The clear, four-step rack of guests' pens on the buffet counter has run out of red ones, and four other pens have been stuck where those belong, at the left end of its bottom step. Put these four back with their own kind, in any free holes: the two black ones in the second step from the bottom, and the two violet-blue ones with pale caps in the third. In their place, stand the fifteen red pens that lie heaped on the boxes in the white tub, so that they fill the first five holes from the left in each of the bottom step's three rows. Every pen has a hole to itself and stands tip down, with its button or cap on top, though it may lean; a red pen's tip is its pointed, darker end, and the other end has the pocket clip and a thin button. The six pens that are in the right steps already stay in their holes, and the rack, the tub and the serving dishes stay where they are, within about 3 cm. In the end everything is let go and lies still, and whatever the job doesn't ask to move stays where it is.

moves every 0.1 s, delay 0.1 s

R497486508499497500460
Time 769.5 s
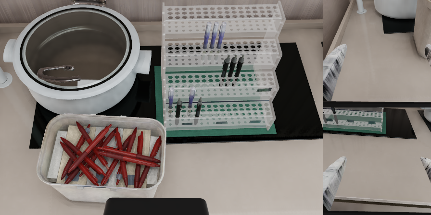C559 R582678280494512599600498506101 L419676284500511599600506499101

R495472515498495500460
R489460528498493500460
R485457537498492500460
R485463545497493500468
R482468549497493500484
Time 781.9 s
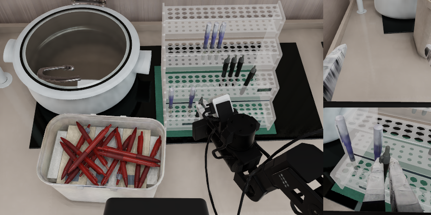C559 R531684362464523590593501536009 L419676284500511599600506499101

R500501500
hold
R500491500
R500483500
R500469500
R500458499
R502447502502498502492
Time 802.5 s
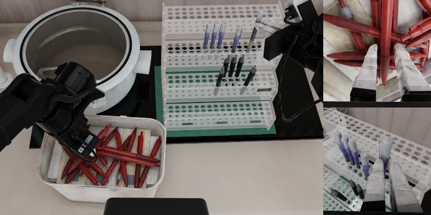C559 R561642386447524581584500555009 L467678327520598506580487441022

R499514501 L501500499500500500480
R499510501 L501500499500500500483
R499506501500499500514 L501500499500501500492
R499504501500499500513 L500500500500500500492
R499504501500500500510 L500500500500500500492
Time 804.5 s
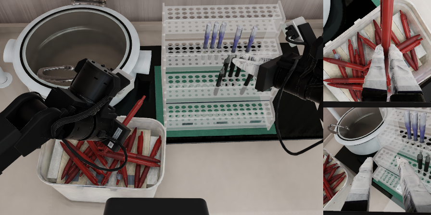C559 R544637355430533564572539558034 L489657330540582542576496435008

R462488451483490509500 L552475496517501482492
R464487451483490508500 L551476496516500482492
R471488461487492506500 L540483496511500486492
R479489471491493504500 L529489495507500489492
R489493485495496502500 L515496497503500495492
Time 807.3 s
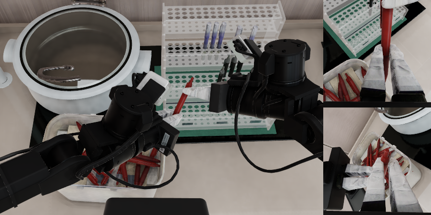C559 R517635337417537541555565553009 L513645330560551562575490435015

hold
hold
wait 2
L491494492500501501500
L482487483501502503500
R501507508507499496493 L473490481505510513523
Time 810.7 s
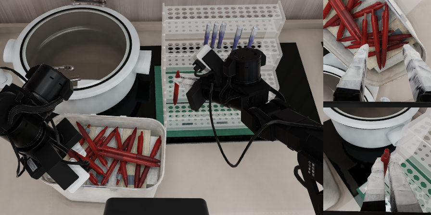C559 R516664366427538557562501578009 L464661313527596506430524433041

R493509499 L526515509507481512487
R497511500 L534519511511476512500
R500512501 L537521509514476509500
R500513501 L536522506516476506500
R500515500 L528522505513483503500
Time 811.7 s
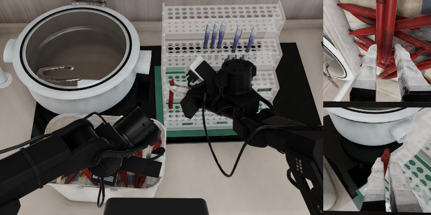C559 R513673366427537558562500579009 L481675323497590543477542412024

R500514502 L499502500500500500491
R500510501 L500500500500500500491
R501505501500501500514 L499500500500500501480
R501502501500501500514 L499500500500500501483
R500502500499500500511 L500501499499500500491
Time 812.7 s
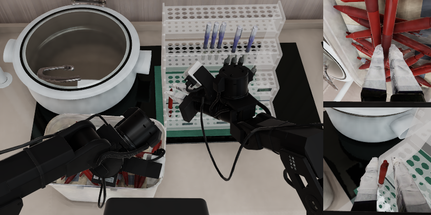C559 R513677366427537558562500578021 L481677323497590543477541412009

hold
R508494494 L500488500
R515486488 L500477500
R521473480497501503513 L502474501
R521462476494502506513 L503477501
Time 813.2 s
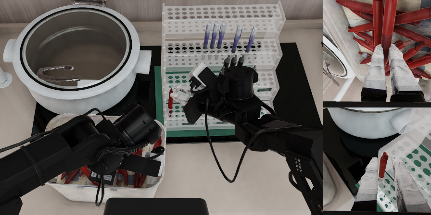C559 R515677364428539557563501578021 L480674323495591542476540412009

R520458472490503508507 L509479502502494492491
R519457470487504509500 L517479503503488485491
R519456469486504510500 L525481503503483477491
R519455469486504510500 L531484502502480472491
R516453470486504511500 L532485502501479469491
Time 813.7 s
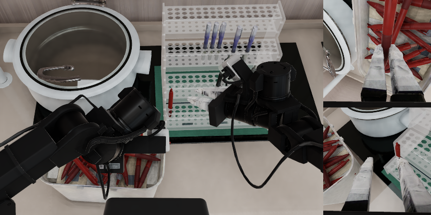C559 R525657349425540553565529570033 L486662325508588546506545411009

R514451470486504511500 L532485501500479468491
R505452470485502511500 L530483501499480468491
R497452471484500512500 L530482500498482467491
R491462479488498510500 L530482500496483467491
R488473485492497507500 L529483499494483467491
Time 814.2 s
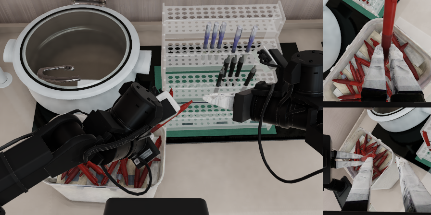C559 R528637335419538545559560554033 L502656326538577551560521423009

R492486492496498503500 L524485500494487473491
R496495497 L519489499495492480491
L511493498498496489491
L504497497500500496491
L501498497
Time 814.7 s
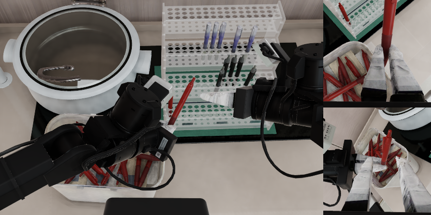C559 R526632332417537542555566551033 L511652327553566553576491435009

L501498498
L501498498
L501498498
L500498498
hold
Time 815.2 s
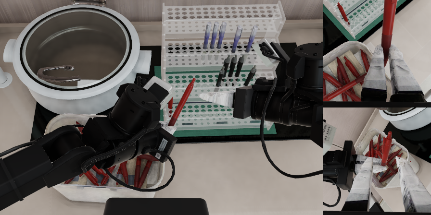C559 R526631332417537541555566552033 L511652326554565553575491435009

hold
hold
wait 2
R492504506500500501493
R484508512501501501493
R480511514501501501495
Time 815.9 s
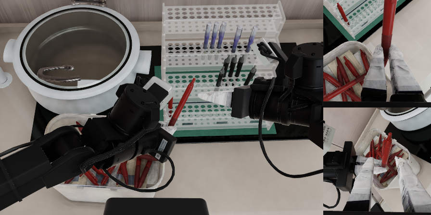C559 R525631332416537541554566552031 L511651326554565553575490434009

R482513512
R488508508500500500492
R494505505500501500492
R498501502501501500477
R499500500501500500481
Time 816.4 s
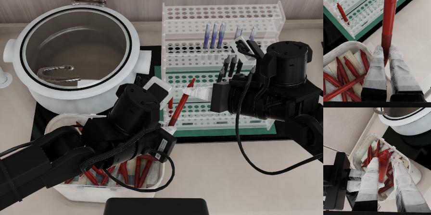C559 R518635338417536542555566552014 L511651326554565553575490434009

R500500500500500500492
R500501500500500500492
R500500500500500500492
L500500500500500500515
L500500500500500500515
L500500500500500500511
hold
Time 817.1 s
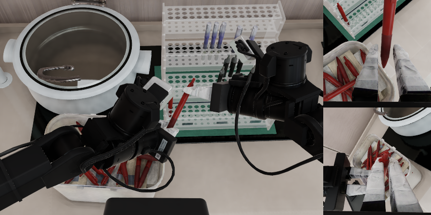C559 R518635338417536543555566552009 L511651326554565553575490434021

hold
hold
hold
L492492493498499500524
L483484486497498499524
R502507507507499497492 L477486489487490494513
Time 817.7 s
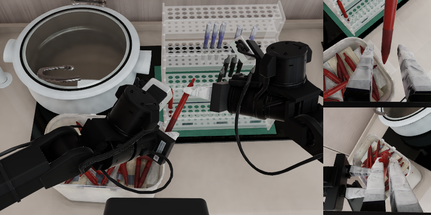C559 R518635338417536543555566552009 L510652325553567552575490435032

R503514515514498493492 L474491496478482490500
R505526525521498487492 L474500503475479490500
R506534533525498483492 L474507509475477492500
R506540536525497481492 L475511509475476493500
R505541537525497481492 L476513510475476493500
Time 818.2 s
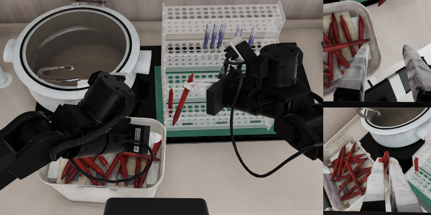C559 R519642346421535550560537570009 L499649320552576539585460466045

R498541533518498486492 L477512510475475494500
R491542527511499491492 L476512510475474494500
R488536518505500495492 L478511510476474494500
R487530512 L477512509476474495500
R491516505 L478512509476474496500
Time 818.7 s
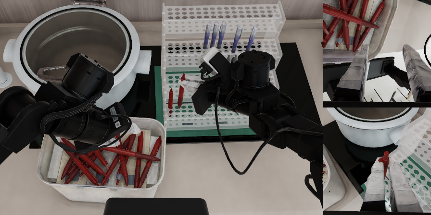C559 R517662361427537558563502578009 L489654322548585522579447530045

R496505502 L478512509476473496500
L478512510476472496500
L478512509476472496500
L478512509477472496500
L478512509477472497500
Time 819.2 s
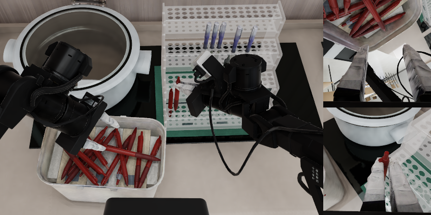C559 R516665362427538557563502578009 L480657323548587508549466580045

L481510507481477498500
L484509507486482498500
L490506505492490499500
L494503503497496500500
L498502503
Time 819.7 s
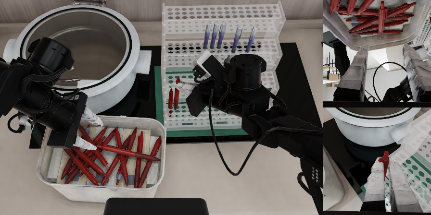C559 R516665362427538558563502578009 L474660325550587501522487597045

L498501503
L498502502
L498502502
L499501501
hold
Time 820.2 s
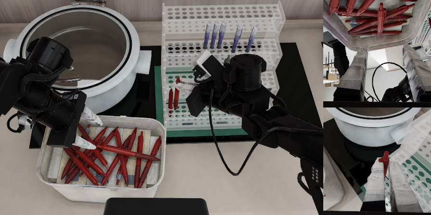C559 R516665362427538558563501578009 L474660326550586501521487597045

hold
hold
R496503501500499499492 L510509499500501504478
R492506501 L521518497500501507478
R493507501 L534527493501502508487
R496511501 L540532490501502508500
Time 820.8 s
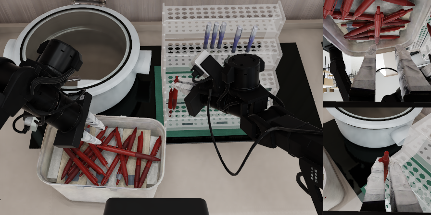C559 R514664362427537557562501578009 L477664327545589504519486597024

R500511501 L536530489501503507500
R500513500 L530527490501503505500
R501516500 L521525493500502503500
R501518500 L515523495
R500519501 L508515497
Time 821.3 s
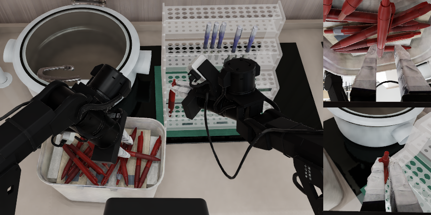C559 R513668363427537558562500578009 L490675325538592506520486597023

R499520502 L504508497
R499516502 L503503498500501500491
R499512501 L502501498500501500491
R500506501500500499514 L502500498500501500480
R501504500500500499513 L502500498500501500484
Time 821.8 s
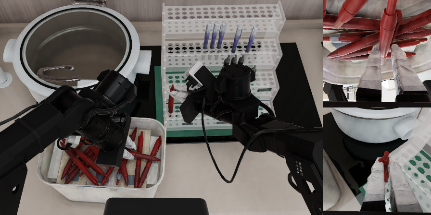C559 R513674363427537557562501578009 L491679324537593505521487597016

R501503500500500499510 L502500498500501500491
R501503500 L501500499500501500491
R501503500 L501500499500500500491
R501503500
R501503500
R500502500
R509493493 L500490500
R517484486 L500479500501500499491
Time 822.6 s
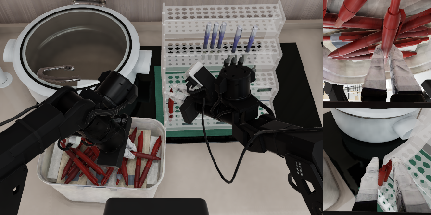C559 R513674363427538557562500579020 L491679324537593504521487597009

R527472478500500500514 L501474502
R531463472501499501514 L502474502503500498491
R533461468500499500508 L504478503506505497491
R534462466 L506481503507510496491
R533461465500499500500 L509486505512520495491
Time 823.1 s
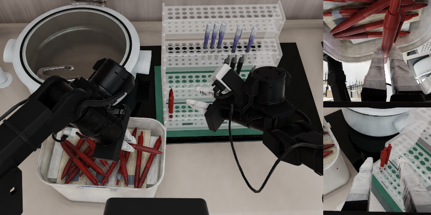C559 R524663352427539556561500579034 L492669324539592507524483596009

R532461464 L512491507516527494491
R512461466501494500500 L512496507517529495491
R492461467501487501500 L511497507518529495491
R478470479501486502500 L512496508519528495491
R474484489500489502500 L511496507520528495491
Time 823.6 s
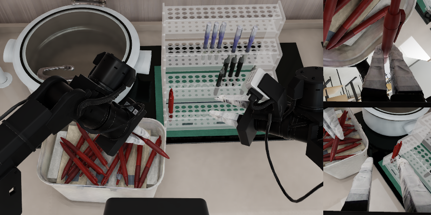C559 R531644334421539547551500586034 L499665326553584509564454561009

R482494497500493501500 L511495507521527496491
R493499499 L510496507521526496491
L510496508522526496492
R500498500 L510497508522526496492
R500498500 L510497508523525496492
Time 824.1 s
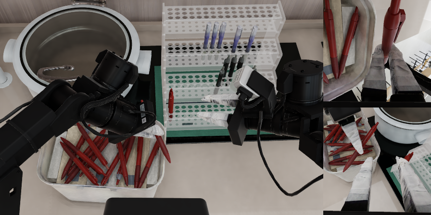C559 R525642332417538540544501590034 L506663328564576509576435501009

R500498500 L510497509524524496492
L510498508524523496492
L510498509524523496492
L510499509525523496492
L510499510526522496492
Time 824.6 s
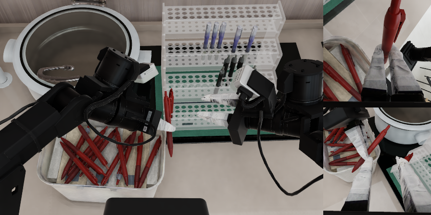C559 R525642332417538540544501590034 L511661331574567509560441445009

L510501509526521496492
L510501509526520496492
L510500509527520497492
L510500509528519497492
L508501509523515497492
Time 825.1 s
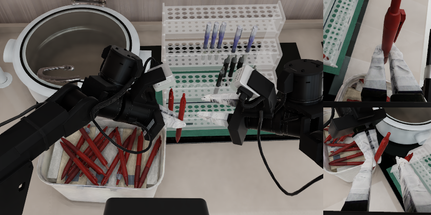C559 R525642332417538540544501590034 L518659334583555507521481404009

L506501507518511497492
L502502505509506499492
L500503504
L498503504
L498501504
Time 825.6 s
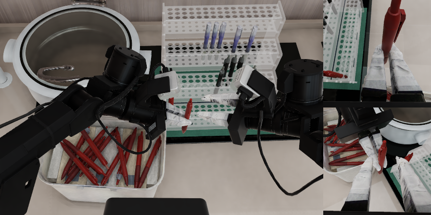C559 R525642332417538540544501590034 L521660335586551505506500400009

L498501503
L498501503
L498500503
L499500502
hold
hold
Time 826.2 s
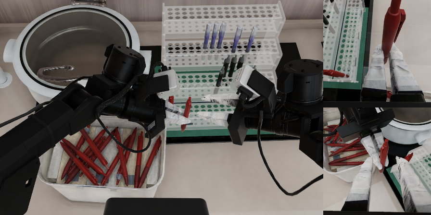C559 R525642332417538540544501590034 L520660336586551506507501400009

hold
R493504504501500501492
R485509509501500503492
R482513510501500503500
R482517509500500502500
R488511505499500501492
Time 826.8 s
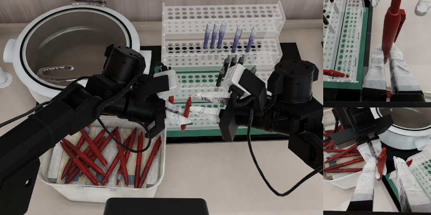C559 R521643336415534541544499590027 L520660336586551506507501400009

R492506502499500500492
R496503500500500500477
R498501499500500500481
R499501500500500500492
R499501500500500500493
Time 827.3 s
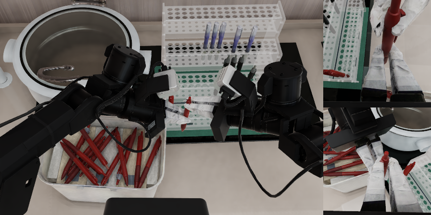C559 R519645336415534541544500590009 L520660336586551506507501400009

R499501500500500500493
R499501500 L500500499499500500515
L500500500500500500515
L500500500500500500512
hold
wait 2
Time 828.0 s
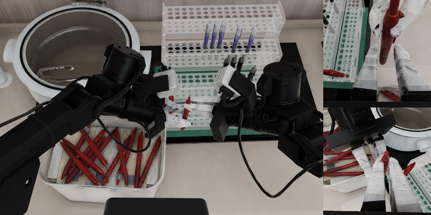C559 R518646336415533541544500590009 L520660336586551506507500400022

hold
L486494498498498501523
L473487497496496502523
R502505512499504499493 L470487495489485507513
R504510523499508499493 L473490495483476511500
R505519537498513498493 L480495490482473513500
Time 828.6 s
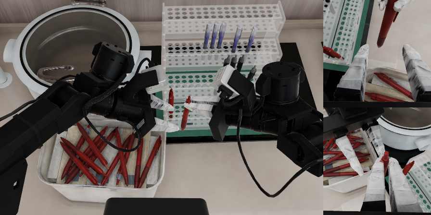C559 R519647339417535543546501589009 L512660336580559511522488403044

R506522545499515498493 L485497488483473513500
R498527540499511499493 L488499485485473512500
R491530533500507499493 L489500486486472512500
R488528522500504499493 L488502485489470513500
R487523513 L488503486492469513500
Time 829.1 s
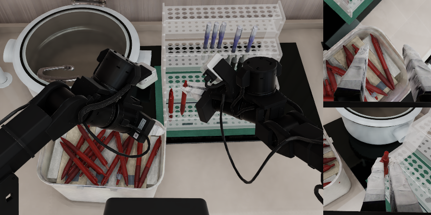C559 R519660356427538557562501579009 L501660332552581527573475436044

R492511506 L489507485495469511500
R497502502 L489508485498469511500
R500497501 L491507486500475509500
R500497501 L495506488502482507500
R500497500 L499504493502491503500
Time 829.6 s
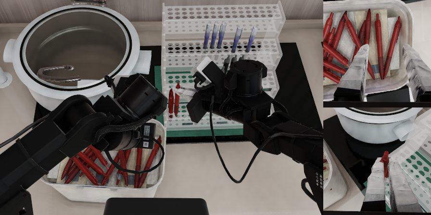C559 R516665359428539557562501578009 L493662327516589543598488487044

R500498500 L502502495
R500498500 L501500498
R500498500
hold
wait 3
R497501501 L500509496497500503476
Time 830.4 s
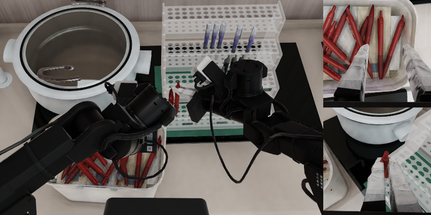C559 R516665359428538557562501578008 L494663325513589544599490491044

R493503501 L500519494495501505476
R493505501 L501530492493501507486
R496507501 L501537491491500509500
R500511501 L502535494493500507500
R500513500 L502530499495501505500
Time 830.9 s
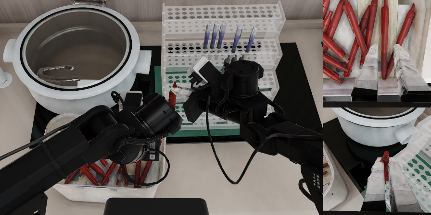C559 R514665359427537558562500578008 L494672323505592538600497492022

R500517500 L500524502497500503500
R501518500 L499520505
R500520502 L498513504
R499521503 L497508503
R499517502 L498503503500500500493
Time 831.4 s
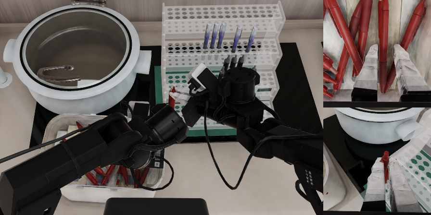C559 R513670359427536558562500578008 L495681323503594535600500491022

R500511501 L498502502500500500493
R500505500499500500514 L498501501499499500481
R500503500500500501514 L498501501500499500484
R501503500500500500511 L498501502500500500492
R501504500 L498500501500500500492
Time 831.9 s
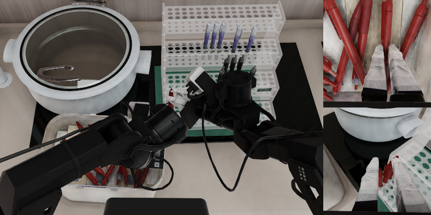C559 R513674360427536558563500578020 L495682323503594535600501491008

R501504500 L498500501500499500492
R501502500
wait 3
R509493493 L500489500
R517484486499500501500 L501478500501500499492
R523469479494501504513 L503473502503500497492
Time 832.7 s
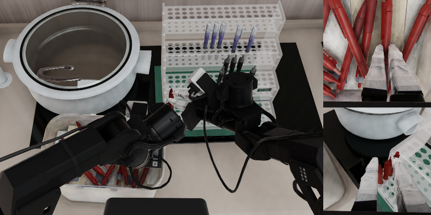C559 R515674358428538557563502578021 L494680323502594534600501491008

R523458476491503508513 L504474501504501496492
R523453474487504510508 L505475501505502494492
R522450472484505512500 L506474501507504493492
R521448472483505512500 L515467504514513488492
R519446472484505513500 L524459506521520483492
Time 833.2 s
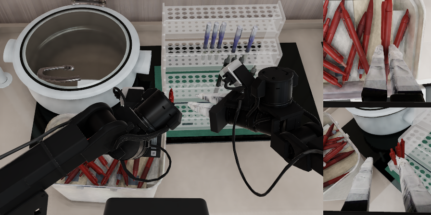C559 R525656345425540552565530570034 L496668326512590542599493487008

R510446473482503514500 L525455505525522482492
R502446473480501514500 L524453503528522482492
R493456481485499511500 L524454503530520483492
R489468489490498508500 L523458502531518485492
R491485495495498504500 L518467501525513489492
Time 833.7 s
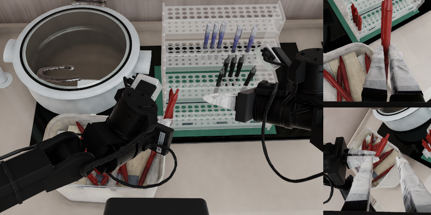C559 R528635333419538544558562554034 L508652330549561562585483449008

R495495499 L513477500519508493492
R498499500 L508488499510504496492
R498498500 L504497497503502498492
R499498500 L502500496
R499498500 L502499497
